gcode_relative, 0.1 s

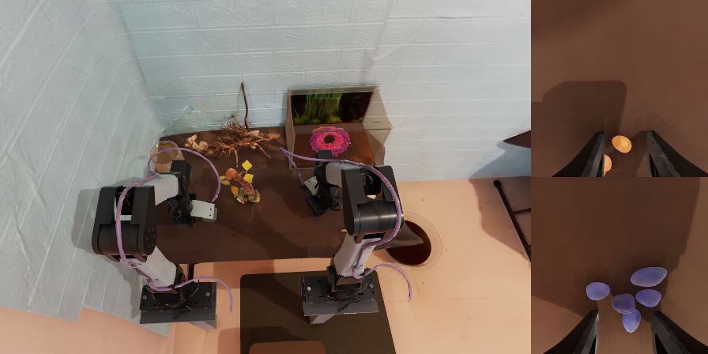R 252 -216 13, -2 0 -100, 46 -89 -1, 34. L 241 218 16, 0 1 -100, -100 4 0, 28. Camera -166 -25 930, 52 -1 -85, -5 -100 -2

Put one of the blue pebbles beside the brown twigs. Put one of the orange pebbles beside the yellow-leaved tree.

T1 G91 G1 X0.0 Y0.0 Z0.0 A0.0 B0.0 C0.0 S34.3
T2 G91 G1 X0.3 Y0.6 Z-1.8 A0.1 B0.3 C0.7 S26.3
